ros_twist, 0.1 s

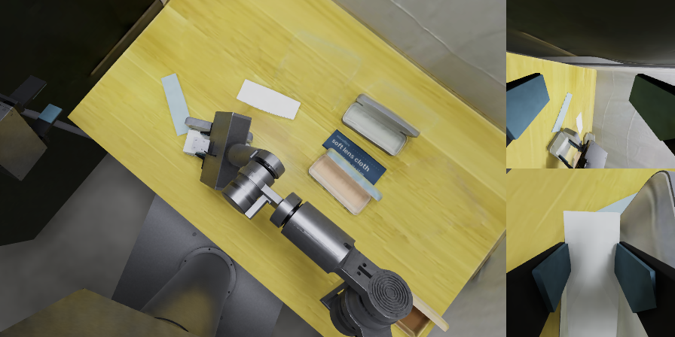R 374 102 46, 4 54 -84, 98 14 14, 42. L 329 405 173, 93 -2 -36, 36 -5 93, 82. Camera 304 -44 812, 8 3 -100, 37 -93 0

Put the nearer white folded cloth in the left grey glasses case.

right_twist: {linear: {x: 0.000, y: 0.000, z: 0.000}, angular: {x: -0.02, y: -0.02, z: -0.03}}
right_gripper: {position: 0.037}
left_twist: {linear: {x: 0.000, y: 0.000, z: 0.000}, angular: {x: 0.00, y: 0.00, z: 0.00}}
left_gripper: {position: 0.082}
